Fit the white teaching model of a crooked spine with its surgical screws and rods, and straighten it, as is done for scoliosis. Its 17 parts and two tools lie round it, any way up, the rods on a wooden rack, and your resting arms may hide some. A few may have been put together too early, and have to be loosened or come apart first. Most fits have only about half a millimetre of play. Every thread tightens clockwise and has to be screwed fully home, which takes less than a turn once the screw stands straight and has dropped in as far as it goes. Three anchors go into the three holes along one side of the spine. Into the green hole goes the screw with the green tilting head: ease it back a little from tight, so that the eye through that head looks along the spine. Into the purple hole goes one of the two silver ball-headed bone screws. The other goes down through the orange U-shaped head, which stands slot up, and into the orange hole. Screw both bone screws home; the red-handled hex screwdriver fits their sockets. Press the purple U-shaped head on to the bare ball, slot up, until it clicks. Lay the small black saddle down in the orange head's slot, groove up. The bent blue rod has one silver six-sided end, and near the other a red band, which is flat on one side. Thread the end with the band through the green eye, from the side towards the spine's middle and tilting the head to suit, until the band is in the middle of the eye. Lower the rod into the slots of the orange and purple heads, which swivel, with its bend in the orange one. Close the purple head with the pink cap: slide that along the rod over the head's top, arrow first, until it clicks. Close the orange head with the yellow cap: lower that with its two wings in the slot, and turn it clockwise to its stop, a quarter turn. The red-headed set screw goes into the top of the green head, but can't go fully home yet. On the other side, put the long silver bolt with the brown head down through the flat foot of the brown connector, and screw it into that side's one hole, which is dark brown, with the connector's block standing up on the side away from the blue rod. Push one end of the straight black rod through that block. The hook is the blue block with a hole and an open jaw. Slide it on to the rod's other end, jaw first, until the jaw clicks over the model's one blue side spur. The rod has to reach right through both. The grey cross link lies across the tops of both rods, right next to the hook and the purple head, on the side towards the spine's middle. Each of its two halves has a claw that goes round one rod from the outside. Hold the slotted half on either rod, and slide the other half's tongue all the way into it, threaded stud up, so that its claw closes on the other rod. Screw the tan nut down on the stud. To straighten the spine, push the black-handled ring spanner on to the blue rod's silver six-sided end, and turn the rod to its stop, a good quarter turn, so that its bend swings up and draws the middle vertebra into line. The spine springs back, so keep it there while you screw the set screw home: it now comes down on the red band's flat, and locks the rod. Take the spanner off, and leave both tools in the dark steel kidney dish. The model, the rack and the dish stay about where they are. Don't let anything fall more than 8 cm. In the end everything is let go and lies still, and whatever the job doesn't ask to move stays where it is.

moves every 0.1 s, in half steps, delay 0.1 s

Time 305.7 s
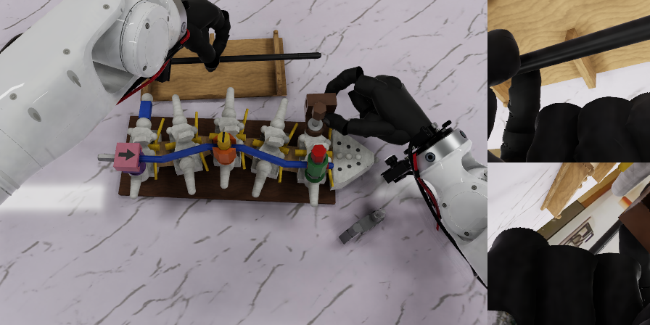C569 R529652331401513504496503400017e588609228 L488652352551581472497534594007e421595263

L502496504
L500496504
L500496502
L502496502
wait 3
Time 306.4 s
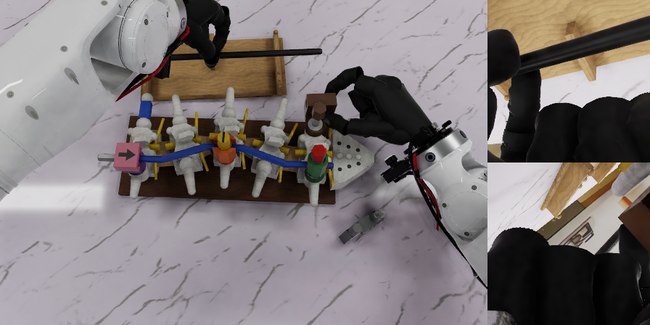C569 R529652331401513504496503400017e588609228 L489651352551581472497534594007e419595262

hold
L488498484500502500497
L474496467500504500497
L456498446500508500497
L449498436500510500497
L457500436500508500497
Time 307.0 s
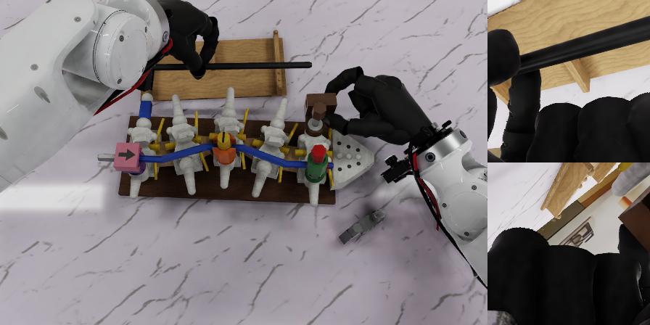C569 R529652331401513504496503400017e588609228 L483650345550581471501534594007e413595258

L471500440
L488500450
L497502459
L503502478
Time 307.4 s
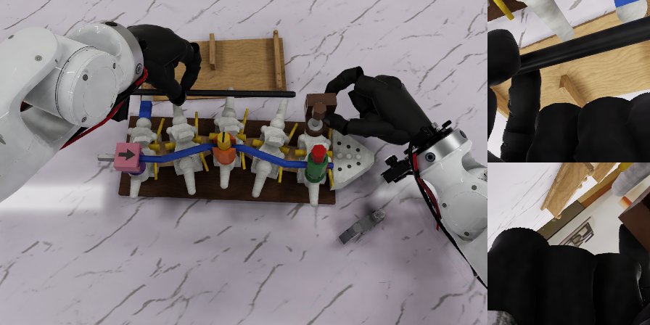C569 R529652331401513504496503400017e588609228 L478650334550581469503534594007e404595251

L501502492
hold
hold
L508500497
L519502496
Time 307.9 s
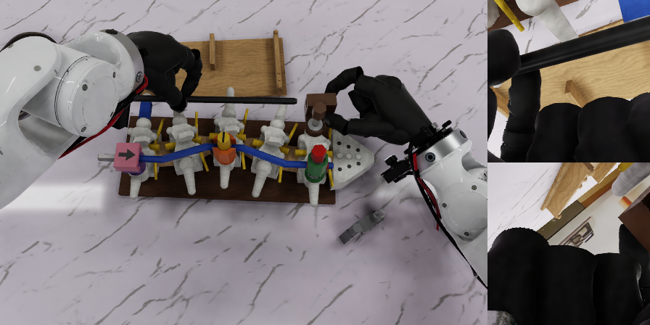C569 R529652331401513504496503400017e588609228 L478650333550581470503533594007e403595250

L525502495
L523502497
L516500498
L516502498
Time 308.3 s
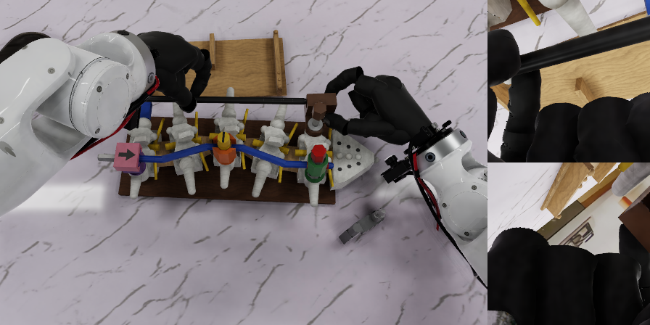C569 R529652331401513504496503400017e588609228 L482650333550581470503533594007e405596250

L516502498
L516502498
L510502499
L504502498
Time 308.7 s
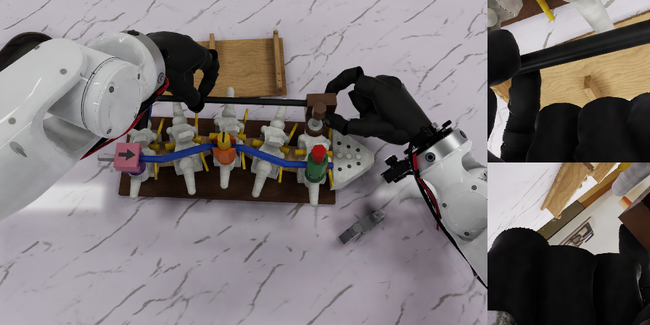C569 R529652331401513504496503400017e588609228 L485650332550581470503533594006e406596251

hold
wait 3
L508502497
L516502498
L522502499
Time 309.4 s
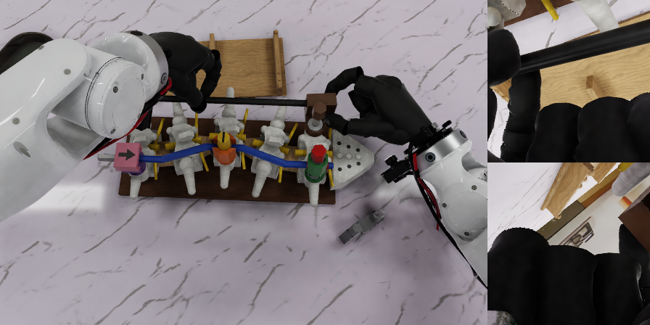C569 R529652331401513504496503400017e588609228 L485650332550581470503533594006e407597252

L527500497
L533496494
L537494492498504496498
R494500497 L541494493498506496498
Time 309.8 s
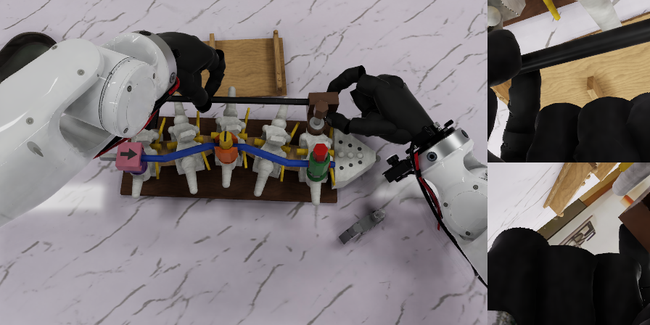C569 R530652332401514505495503400017e588609228 L487651333549582470501534594006e409597253

R492500497 L543494491500506496498
R491500495 L538494488500506496498
R489500495 L532494488501506494499
R487500492 L530492487501506494499
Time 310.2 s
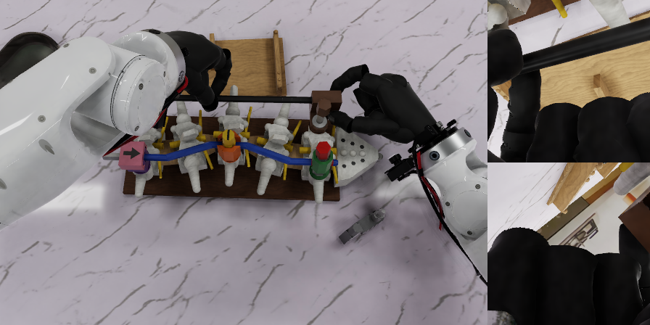C569 R531652332401514506494503400017e588609228 L489651334548582470501534594005e411598254

R487500492 L528492487498506496499
R487500492 L527492489498506496499
R487500492 L527492489500506496499
R487500492 L525494489501506494499
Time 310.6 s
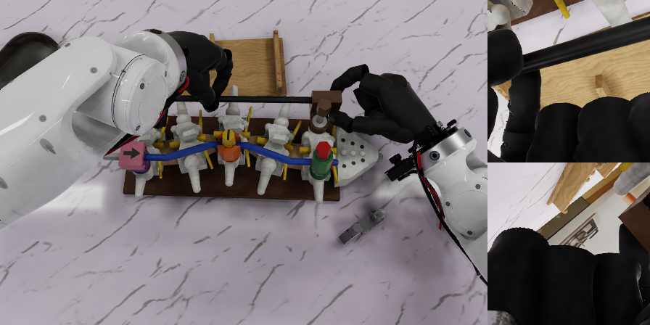C569 R531652332401514506494503400017e588609228 L489651333548582470501534594005e411598254

R487500492 L525494489501506494499
R487500492 L525492489500506496499
R487500492 L525492489500504496499
R487500492 L525492489500504496499
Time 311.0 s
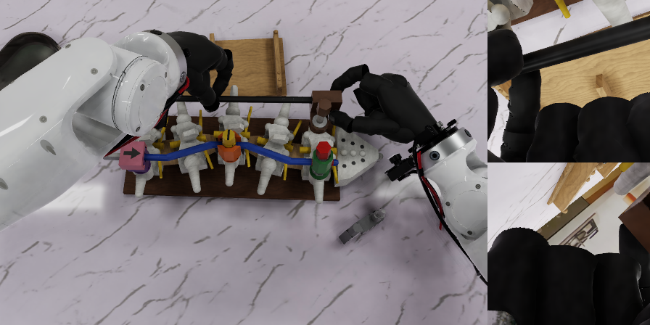C569 R531652332401514506494503400017e588609228 L489651333548582470501534594005e411598254

R487500492 L525492491501506494499
R487500492 L525492491501506494499
R487500492 L525492491498506496499
R485500492 L525492489498506496499
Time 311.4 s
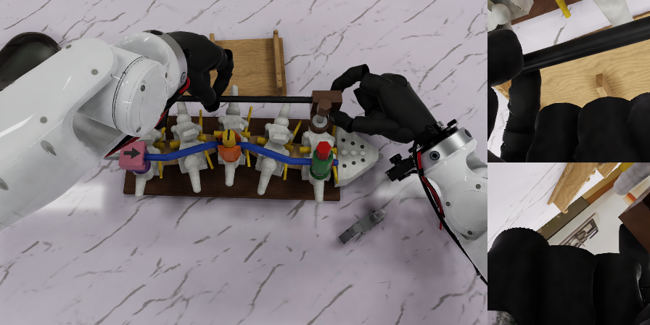C569 R531652332401514506494503400017e588609228 L489651333548582470501534594005e411598254

R485500492 L524492489500506496499
R487500492 L523494491501504494499
R487500492 L523494491501504494499
R485500492 L523494491500504496499
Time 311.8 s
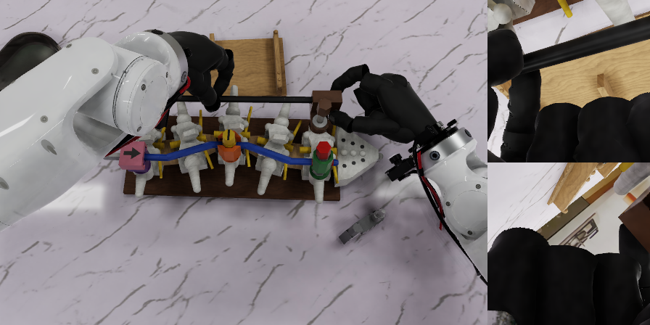C569 R531652332401514506494503400017e588609228 L489651333549582470501534594005e411598254

R485500492 L521492490500504496499
R487500492 L521492490500506496499
R487500492 L521492490500506496499
R485500492 L521492490500504496499
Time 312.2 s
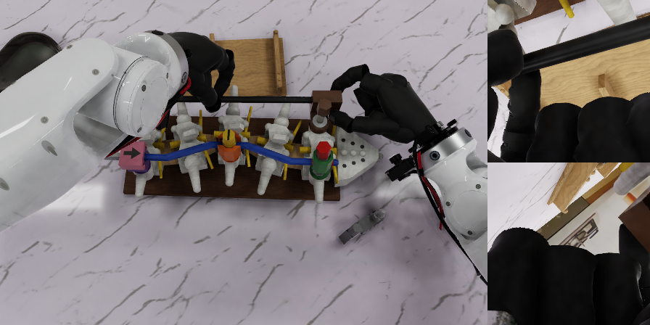C569 R531652332401514506494503400017e588609228 L490651333549582470501534594005e411598254

R485500492 L521492492
R487500492 L519494492
R487500492 L508498497
R487500494 L502500498
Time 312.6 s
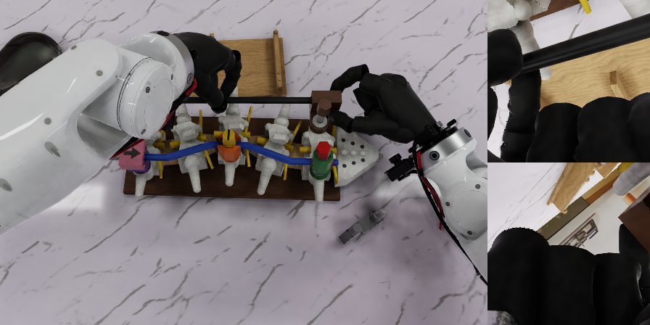C569 R531652332401514506494503400017e588609228 L492651332550581469503534594005e412598254

R489500495 L502500498
R489500495
R489500495
R489500495
R489500493
R489500493
R489500495
R489500495
R489500493
R487500494 L502500498
R485500494 L504500498
R482500496 L504500497
R480500496 L504500497
R482500496
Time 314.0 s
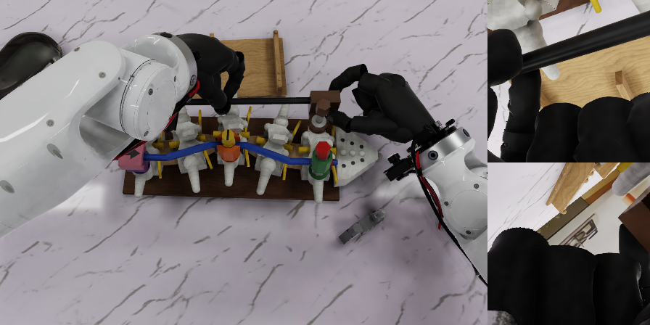C569 R530652332401514506494503400017e588609228 L493650331550581469504533594005e412598254

R486500496
R487500494
R487500494
R489500495
R489500495
R489500495
R489500495
R489500495
R489500495
R489500495
R489500495
R489500495
R489500495500496502521
R489500495500496502521
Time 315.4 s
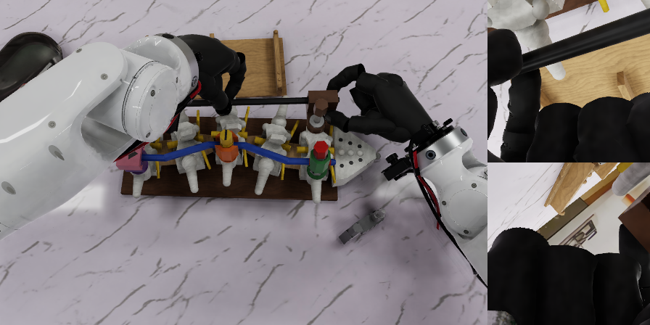C569 R530652332401514506495503400017e588609228 L494650331550581469504534594005e412598254

R489500495500498500512
R487496494502498502505
R489494495
R489496495
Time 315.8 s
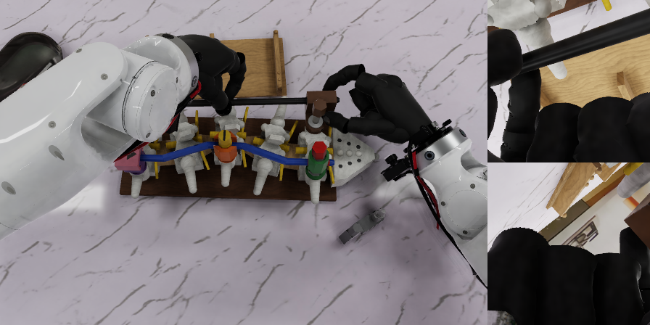C569 R530653332401514506494503400027e587609228 L494650331550581469504534594005e412598254

R489496495
R489494495 L500500504
R489494495 L501502508
R489494495 L503504510
R489496495 L503504512
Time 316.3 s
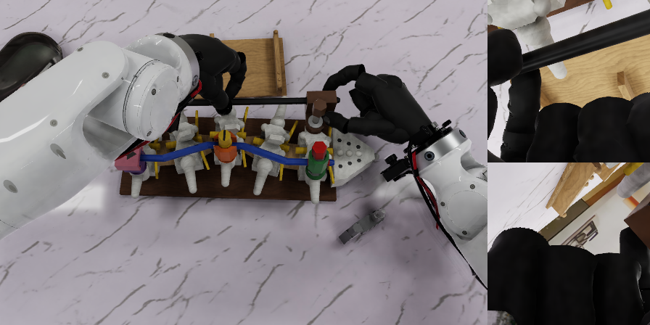C569 R530653332401514506494503400027e587609228 L494651332550581469504534594005e412598254

R489496495 L501504508
R489494495 L500502504
R488494497
R488494497
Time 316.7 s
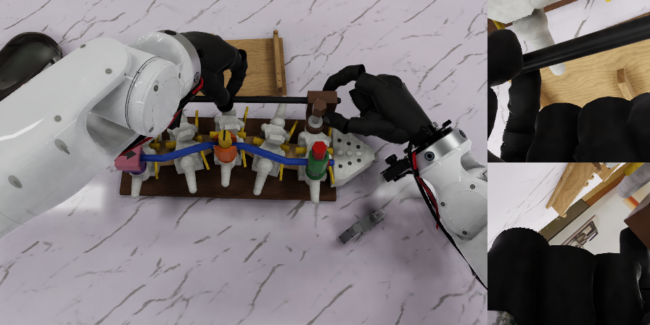C569 R530653332401514506494503400028e587609228 L494651333550581469504534594005e413598255

R489494495
R489494495
R488494497
R488496497
R489496495
R489494495
R489494495
R489494495
R489496495
R489496495 L500500500500500500523
R489496495 L500500500500500500523
R489496495 L500500500500500500514
R489496495
R489496495
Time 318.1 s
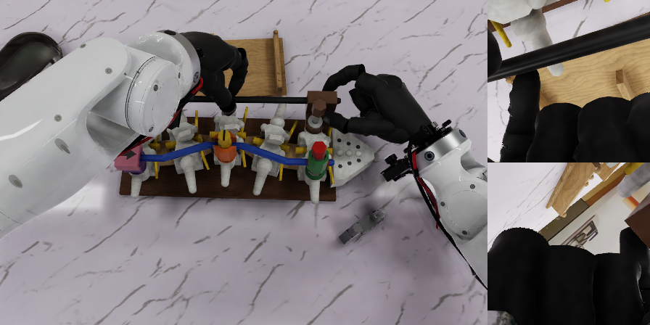C569 R529653332401514506494503400028e588609228 L494651333550581469504534594020e413598255

R489496495
R489496495
R489494495
R489496495
R489496495
R489496495
R491496495
R491496495
R489496495
R489496495
R491496495
R491496495
R489496495
R489496495
R491496495
R507480495 L500478500
R523464493 L500454500
R533448478499500494500 L471444503499492506510
R535442462496502485500 L445450506499484510510
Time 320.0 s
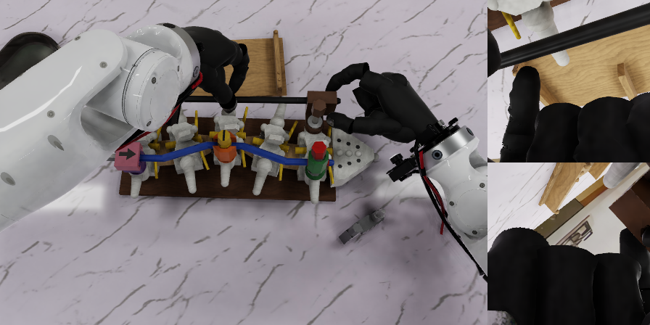C569 R532649330401514504496502400030e592607225 L493646332549581469503535594022e412597255

R518460420489502473494 L409470505498474518505
R509486388484504462494 L383484502497468524500
R501512369481502459500 L373494499497464526500
R501528371480504461500 L373500499497464526500
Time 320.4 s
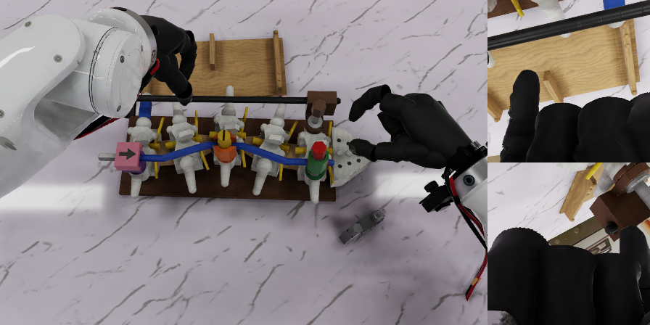C569 R537646314407537506491493401029e607596211 L474641333543587476479535591029e404592254

R503532375482504462500 L373508497497464528500
R503532377482504462500 L371512499497464528500
R500526397484502468500 L373518497495464526500
R496522413487502476500 L369524499495464526500e486494486
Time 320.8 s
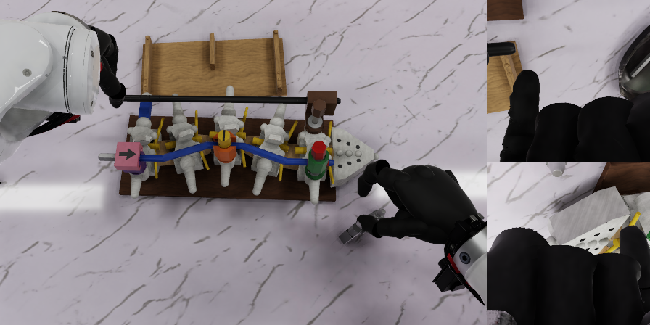C569 R538654288424565502483483403028e616582201 L445643333529594484447530579029e397586252

R499518439490502483500 L367526498495462528500e491502487
R497516457493500489500 L370528495493460525500
R498506482499500494500 L369526497495462526500
R499502494 L369526499495462528500
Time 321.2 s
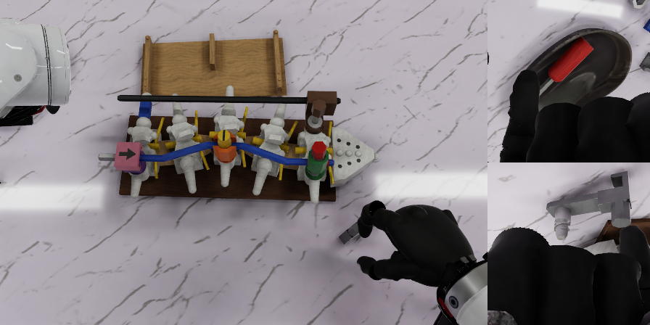C569 R538657279430572499480480404028e618578200 L422648332516598487426521564029e395585251

L373526497495464526500
L377524497495464526500e518518504
R502498502 L396522498495470522500e524526503
R502498502 L416524494494472513500
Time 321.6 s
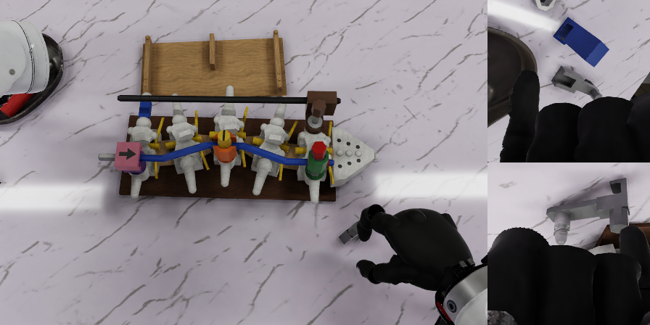C569 R538658279431572499480480404028e618578199 L397652332500599487410506543029e396586252

L438516495497480512500
L454508499499486508500
L480506500500494504500e514516500
L492502499e511516495
